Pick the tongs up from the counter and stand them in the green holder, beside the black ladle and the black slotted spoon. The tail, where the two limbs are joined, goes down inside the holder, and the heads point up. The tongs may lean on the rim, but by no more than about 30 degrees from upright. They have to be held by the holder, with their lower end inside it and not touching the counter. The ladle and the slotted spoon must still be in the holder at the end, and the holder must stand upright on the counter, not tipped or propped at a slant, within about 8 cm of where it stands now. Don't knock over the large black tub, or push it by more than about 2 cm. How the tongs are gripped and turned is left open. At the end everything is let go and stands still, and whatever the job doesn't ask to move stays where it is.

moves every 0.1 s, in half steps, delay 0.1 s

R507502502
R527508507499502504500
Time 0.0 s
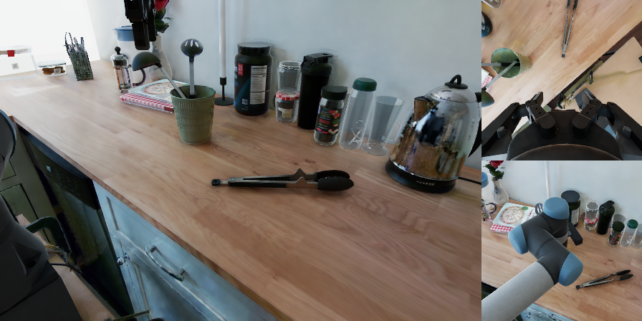C530 R458521387499600499514499401085

R558518514499504511500
R589532520496506516500
R617550522497508520500
R635568521496508522500
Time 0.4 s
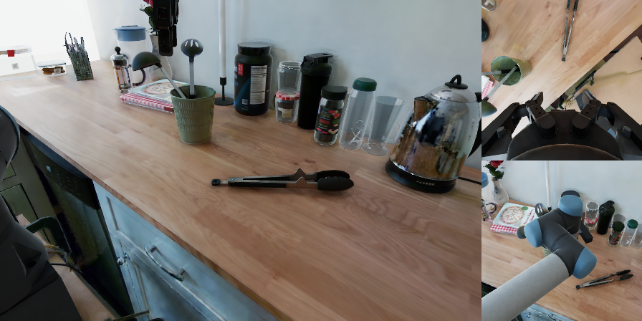C530 R469525390493600498511499401085

R651588516497510526500
R655608509498510528500
R654626498500512527500
R643638491502510527500
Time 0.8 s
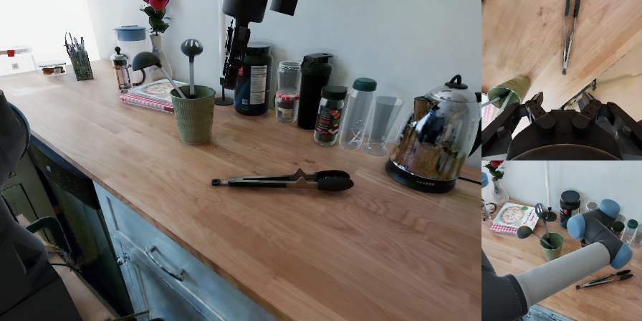C530 R496541393477597497505498400085

R629644485501510525500
R609640480500510523500
R587624476501510518500
R563600479503508516500
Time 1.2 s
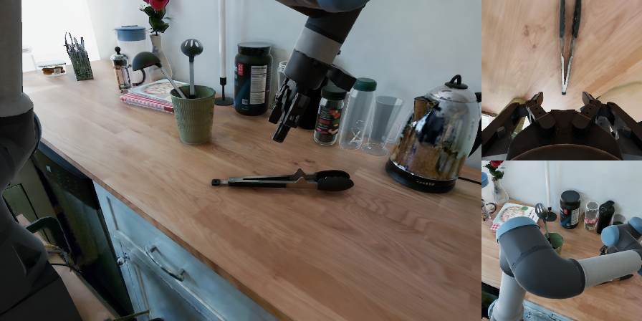C530 R519566390463593500499499400085

R537564485503504510500
R515530494
R501508498
hold
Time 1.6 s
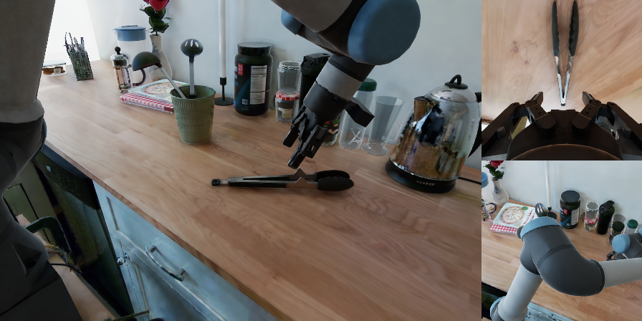C530 R525576388458591502497500400085

hold
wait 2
R499514498498500501483
R499526496500500500483
R499536496500500500484
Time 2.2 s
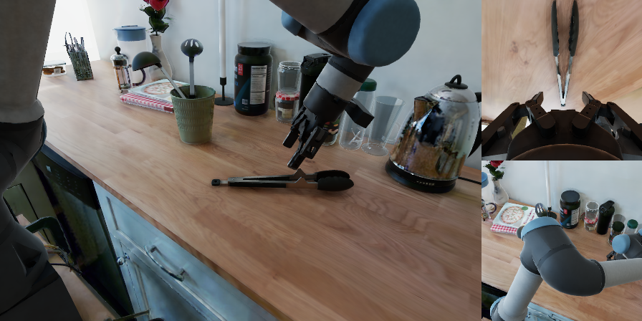C530 R525577388458591501497500400077

R497530497
R499530498499500502486
R499530498499500502486
R499536498500502500487
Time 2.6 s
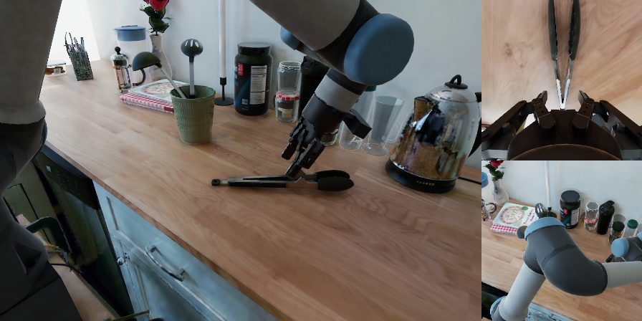C530 R525583387458591501497500400061

R499534498
R498524499
R498524499
R498528499
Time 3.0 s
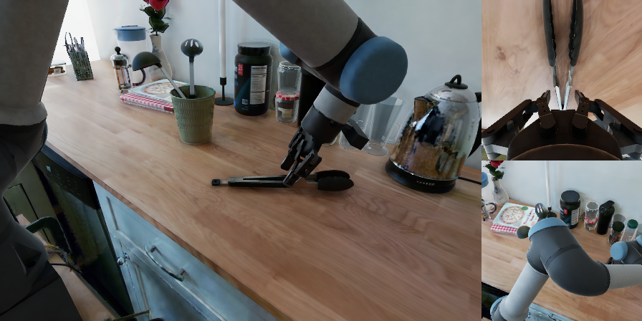C530 R526588387458591502496500400054

R498524499
R498514501498500501460
R498508501498500501460
R498506501498500501460
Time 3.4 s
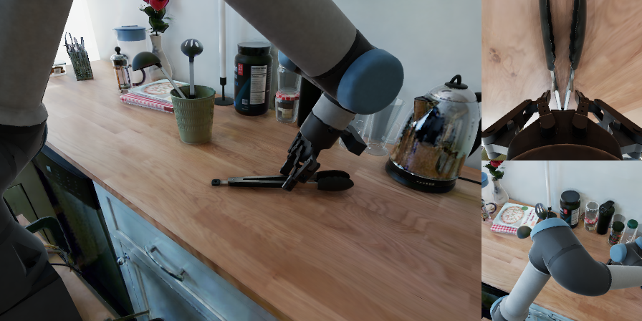C530 R525591387458591502496500400046

R499502498500500500462
R498498499500500500476
R498496501500500500477
R498494501500500500477
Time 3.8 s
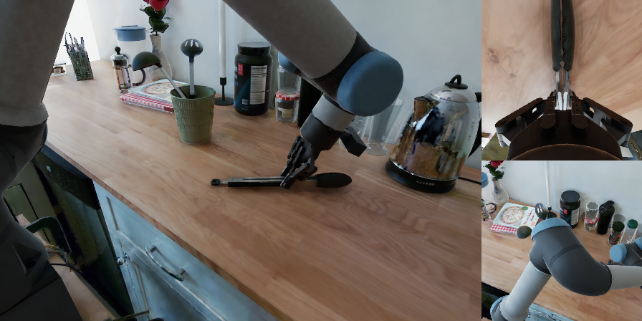C530 R525591387458591502496500400023

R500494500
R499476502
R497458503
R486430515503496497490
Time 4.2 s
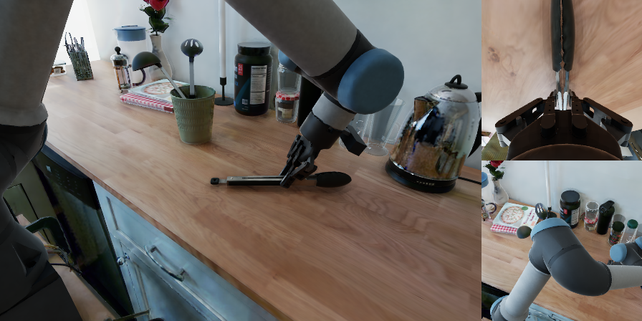C530 R525590387458591502496500400023

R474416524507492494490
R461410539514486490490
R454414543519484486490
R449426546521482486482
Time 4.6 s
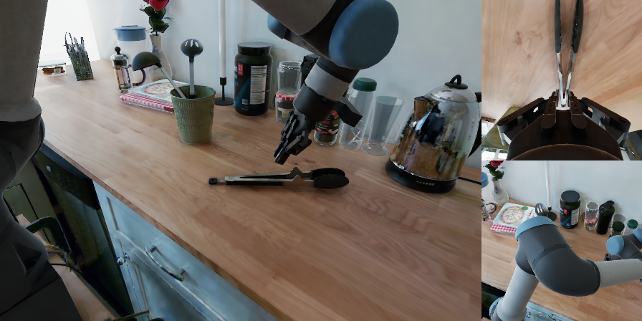C530 R520576391461592504501505400013

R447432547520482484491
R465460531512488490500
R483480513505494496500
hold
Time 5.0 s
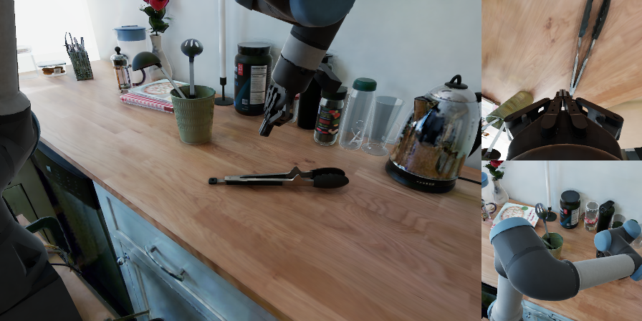C530 R513566398467594511511515402001

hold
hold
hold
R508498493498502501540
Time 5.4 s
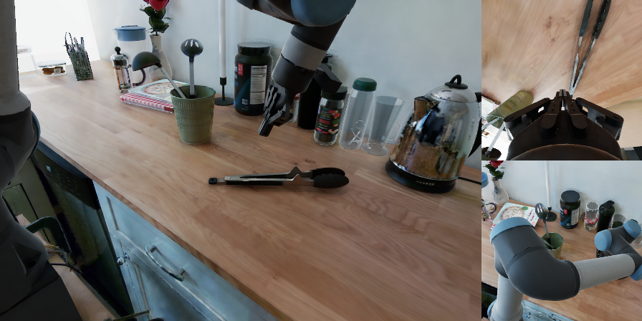C530 R513566398467594511511515402001

R519498486496504501540
R525500480495506504540
R525504478493506504540
R525506478492506507540
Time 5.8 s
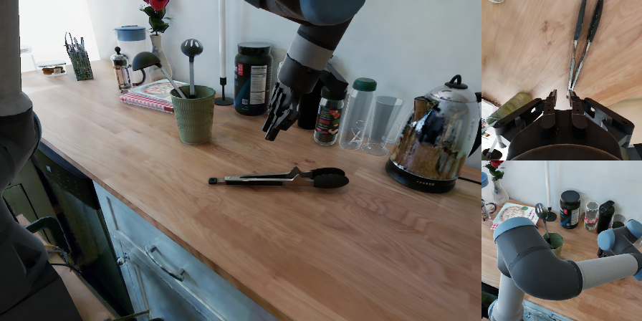C530 R516566396466594509509513401032

R527508478490508507540
R527508478490508507535
R525508478492508507523
R518516484492508507510
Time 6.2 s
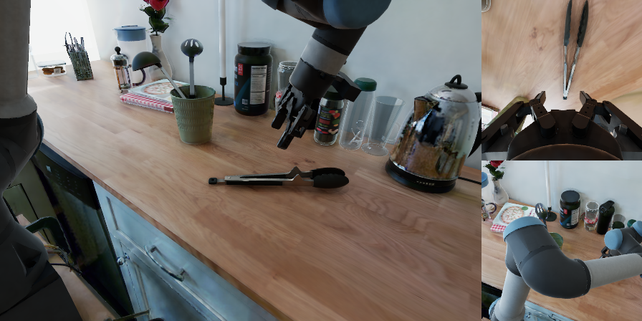C530 R520567392463593505504508400079

R513526488492508507500
R510532491491508505500
R510532491491506505500
R510528493493506504500
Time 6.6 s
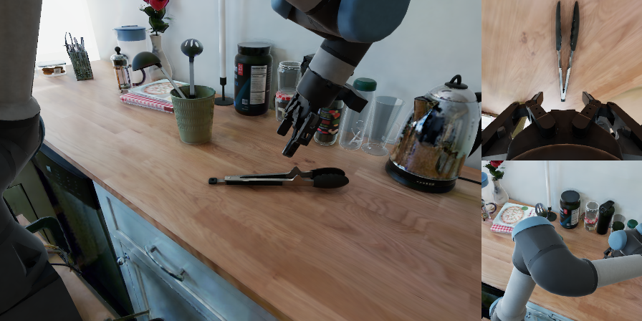C530 R522571390459591502500503400085

R507530496495504504500
R503532497
R502536499
R501536498
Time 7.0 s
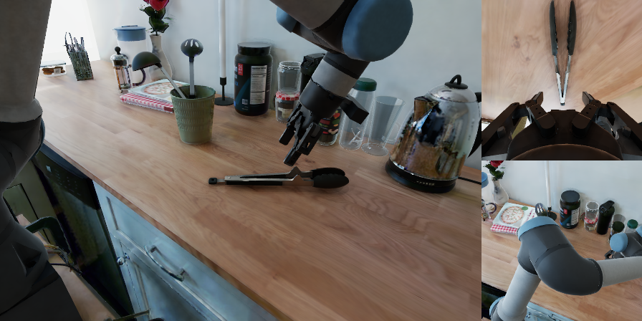C530 R523576389458591501498500400085

R499536498
R499536498501500502475
R498536499501500502475
R498536499501500502476
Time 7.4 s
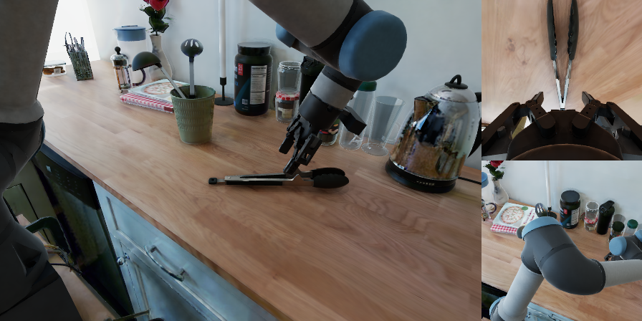C530 R524582389458591501498500400076

R498538499500500500491
R498538499
R498534499500500500491
R498530499499500502491
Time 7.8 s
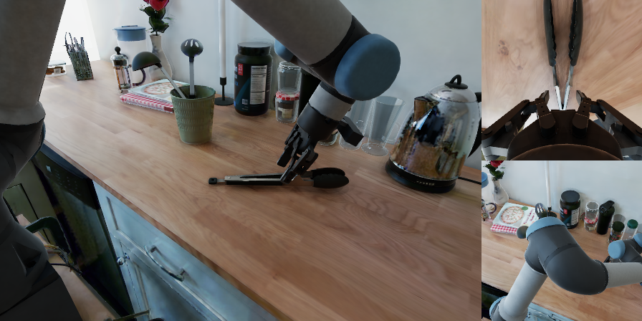C530 R524588389458591501498500400059

R498522499499500502460
R498518499501500502460
R498508499500500500460
R498504499500500500466
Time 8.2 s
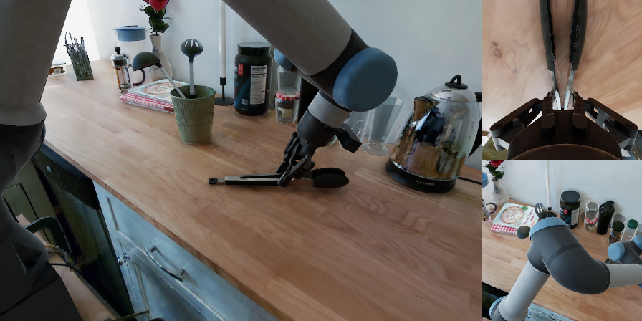C530 R524591389458591501498500400028

R498502499498500501478
R498500499500500500477
R498498499500500500477
R498496499
R498478501
R497462503
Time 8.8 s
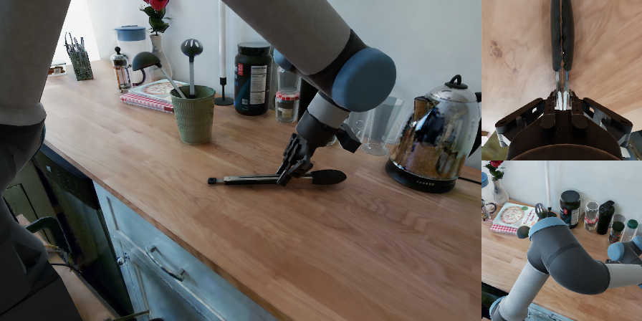C530 R523591389458591501498500400023

R489434512503498497490
R478420519507494496490
R467412529514488490490
R460418535519482486490
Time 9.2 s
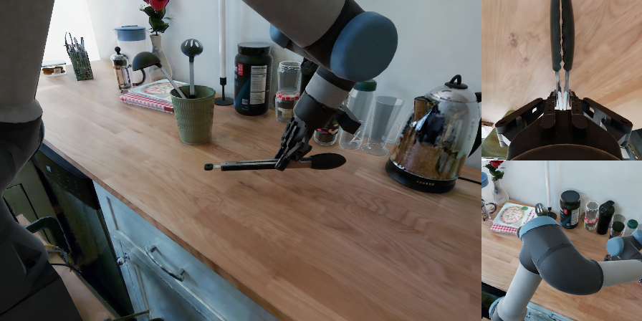C530 R521580391459591502500503400023

R455426538521482486490
R456432540519482486490
R470458526512488492490
R485482513505494496490
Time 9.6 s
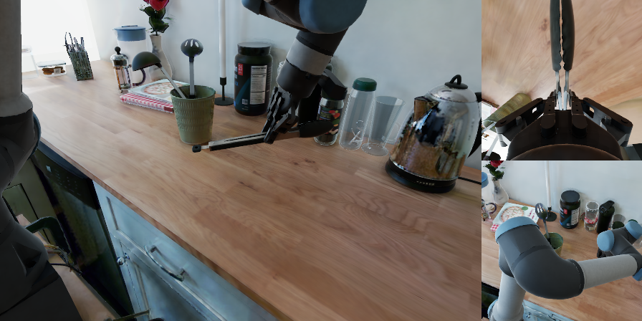C530 R514567398467594509511514402023

hold
hold
hold
hold
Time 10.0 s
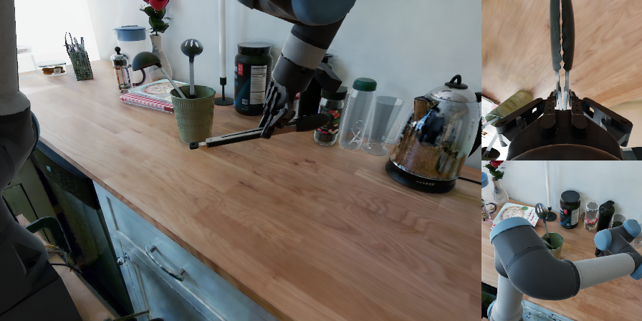C530 R513566399467594510513515402023

R485482513507494494490
R472466525514488490490
R454442541522480483490
R447432547528474481490
R442424551531472478490
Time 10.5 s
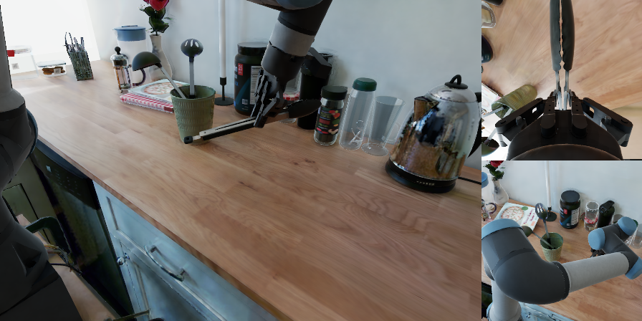C530 R508559403473595516522523405023

R444426550531470478490
R447430547531472476490
R449434546531472476490
R450438544531472478490
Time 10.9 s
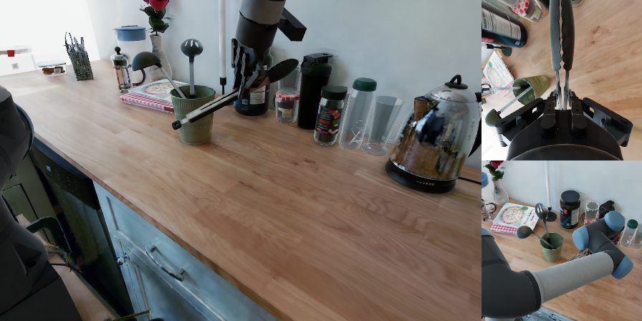C530 R498546412481593530543536417023

R452440543529472479490
R454442541531472478490
R457444538531472476490
R458448535531472478490
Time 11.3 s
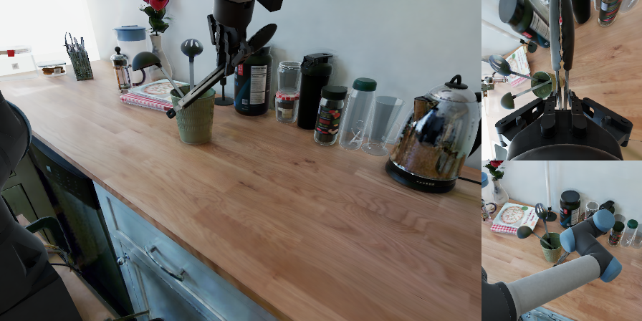C530 R490535420487588545561543433023

R462450534529472477490
R464452534531472478490
R465456531531472476490
R469460528531472478490
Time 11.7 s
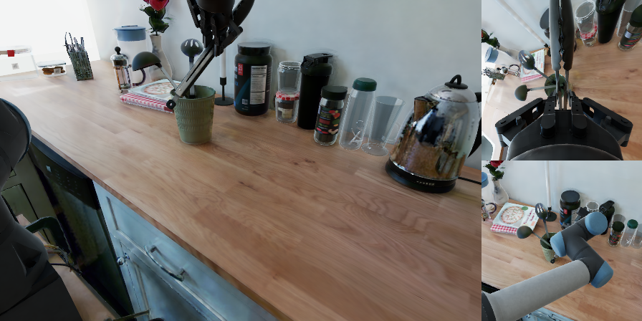C530 R483526426490580559577544454023

R470462526531472476490
R473464522531472478490
R473466521531472478490
R478470519529472479490
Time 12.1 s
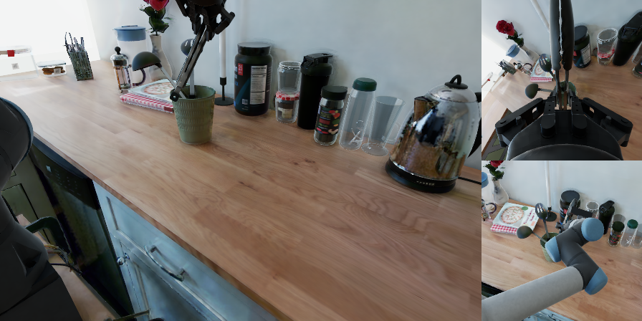C530 R477519431488568572589539477023

R480472518529472477490
R482476516531472476490
R483480513531472478490
R486484510531472478490
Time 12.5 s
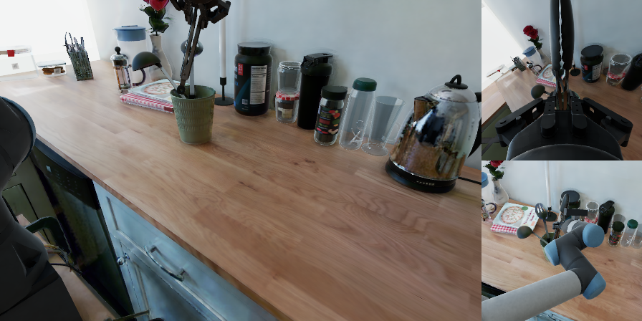C530 R474514434483556581596528500023

R488486508529472479490
R490488507531472478490
R491490505531472478490
R497492503528476481490
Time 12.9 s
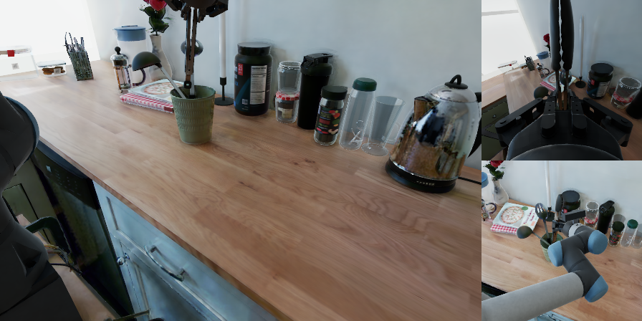C530 R471512436475543587597513522023

R501494502524478482490
R502498501514488490490
R502498501507494494490
hold
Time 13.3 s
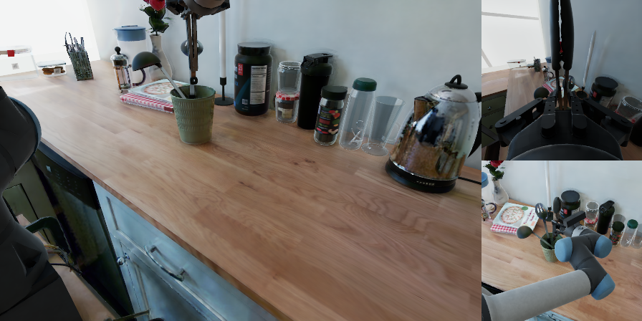C530 R471511436468534588594500534023

hold
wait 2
R503510497
R505524496
R505534496
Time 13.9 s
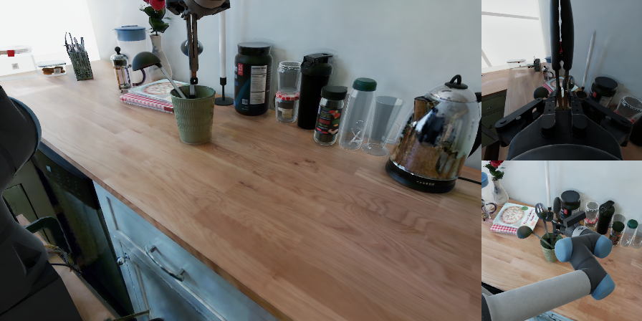C530 R471512436468534588594500534023

R503536497
R501526498
R501526498
R500528500
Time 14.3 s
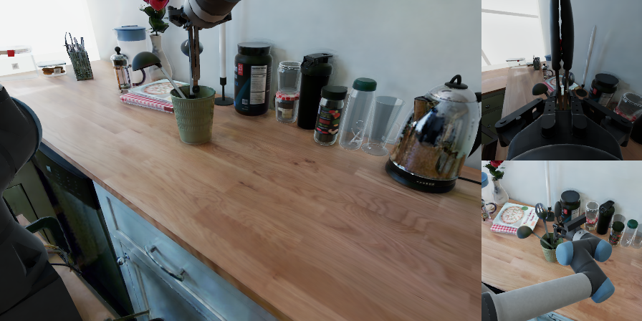C530 R472517436468534589594500534023

R499536498
R499538498
R499538498
R499538498
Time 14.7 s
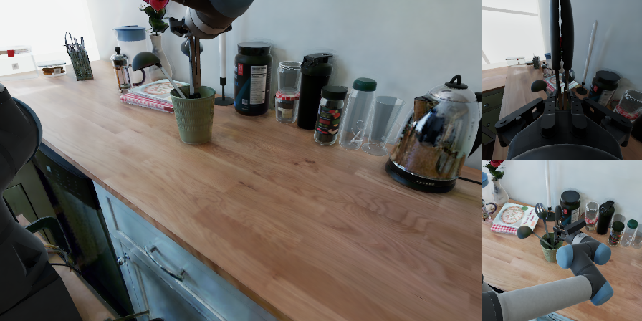C530 R472522435468534589594500534023

R499534498
R499534498
R500534500
R500538500
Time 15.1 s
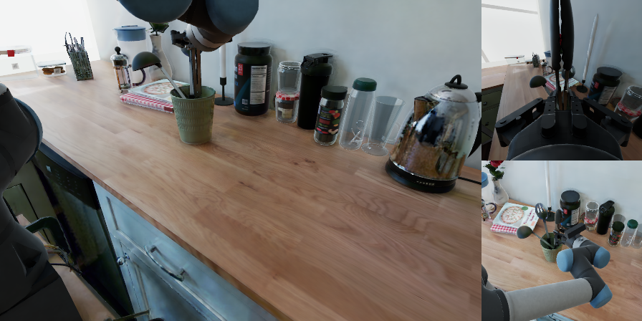C530 R472528435468534589594500534023

R498536501
R498538499
R498536499
R498532499
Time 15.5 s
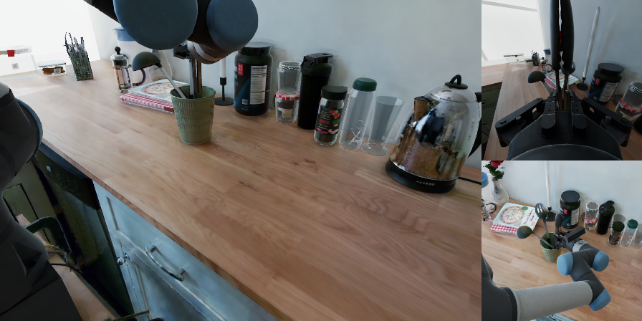C530 R472534435468534589594500534023

R498530501
R498532499
R498536499
R496536499
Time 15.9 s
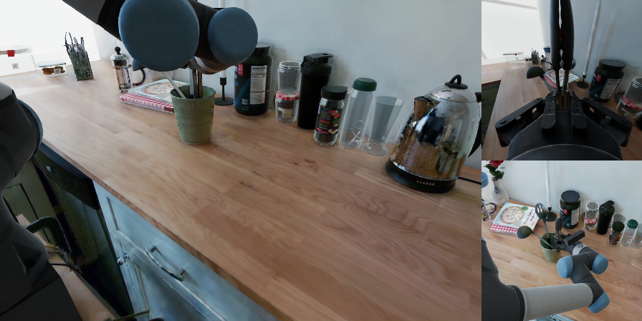C530 R472539435468534589594500534023

R498536501
R498528501
R498528501
R496530499
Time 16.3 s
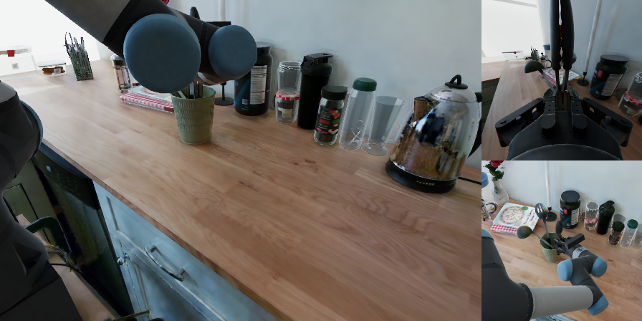C530 R472544435468534589594500534023

R496534499
R496526499501500502537
R498518501501500502537
R498508501500500500537
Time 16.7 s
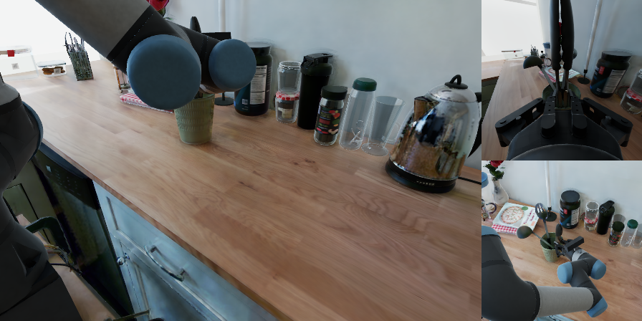C530 R472549435468534589594500534027

R498504499500500500528
R499490490498504501540
R503480480498506501529
R513452461493514498525
